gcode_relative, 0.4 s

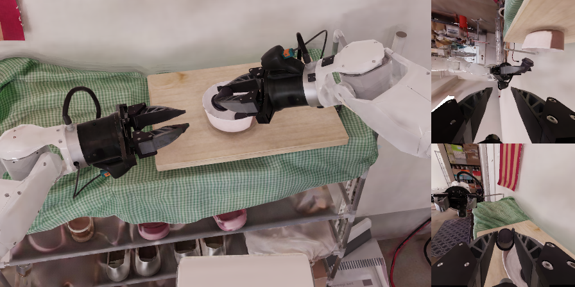R 545 2 428, 26 89 -38, 96 -26 4, 28. L 463 89 459, 23 -97 11, 97 22 -13, 43. Camera -159 28 1083, 67 0 -74, -1 -100 -1

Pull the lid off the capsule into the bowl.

T1 G91 G1 X-30.4 Y7.3 Z7.8 A13.7 B-7.1 C2.4 S0.0
T2 G91 G1 X2.1 Y-3.3 Z-1.1 A-2.5 B-0.3 C-0.1 S43.5
